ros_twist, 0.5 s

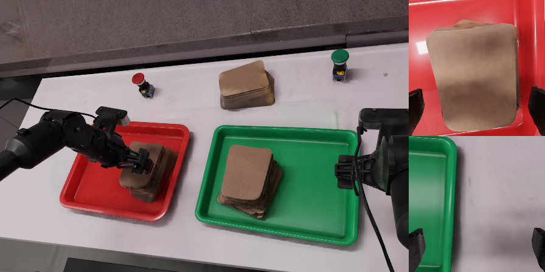R 257 -301 130, 35 -1 -93, -4 -100 0, 100. L 297 219 93, 15 -4 -99, -22 -98 0, 99. Camera 10 -212 716, 46 34 -82, 14 -94 -31

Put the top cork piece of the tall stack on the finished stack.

right_twist: {linear: {x: 0.000, y: 0.000, z: 0.000}, angular: {x: 0.00, y: 0.00, z: 0.00}}
right_gripper: {position: 0.100}
left_twist: {linear: {x: 0.009, y: -0.002, z: -0.033}, angular: {x: -0.01, y: 0.00, z: 0.23}}
left_gripper: {position: 0.100}
